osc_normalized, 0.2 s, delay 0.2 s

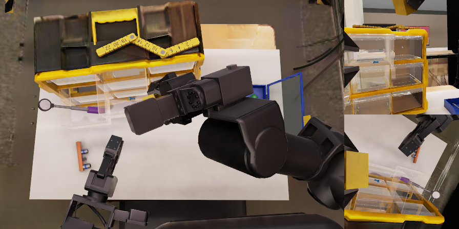R 303 75 359, 10 46 -88, 91 32 28, 46. L 229 183 252, 95 -28 -14, -13 4 -99, 21. Camera 164 49 975, 18 0 -98, -1 -100 0

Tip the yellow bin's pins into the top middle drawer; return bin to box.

[0.039, 0.211, -0.056, 0.118, 0.208, -0.113, 0.34, 0.000, 0.000, 0.000, 0.000, 0.000, 0.000, 0.58]
